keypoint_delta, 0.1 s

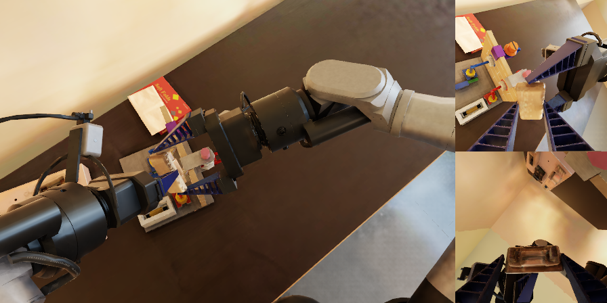R -93 526 164, -92 23 -31, 39 67 -64, 84. L -102 520 156, 47 66 58, 84 -54 -8, 36. Camera 810, 0 94 35, 100 0 0

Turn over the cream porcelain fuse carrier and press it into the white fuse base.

R524494508498497502501503496 L500500500469519503530480498
